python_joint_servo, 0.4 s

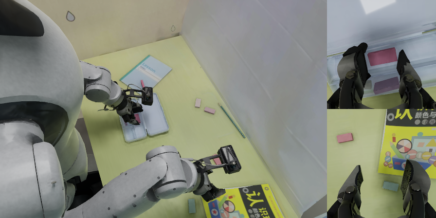R joints -97 -85 89 -127 -90 12 73, 385 -259 123, 61 -8 -79, -14 -99 -1, 62. L joints 98 -66 -53 -118 84 23 -64, 265 117 16, 41 -11 -90, -33 -94 -4, 42. Camera 149 -425 859, 23 53 -82, 92 -39 0
right.servo_j([-1.690, -1.481, 1.546, -2.212, -1.579, 0.214, 1.266])
right.gripper.move(0.062)
left.servo_j([1.709, -1.156, -0.919, -2.056, 1.458, 0.393, -1.119])
left.gripper.move(0.042)

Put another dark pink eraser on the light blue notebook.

right.servo_j([-1.737, -1.538, 1.533, -2.164, -1.674, 0.326, 1.319])
right.gripper.move(0.061)
left.servo_j([1.707, -1.154, -0.922, -2.078, 1.460, 0.394, -1.151])
left.gripper.move(0.029)
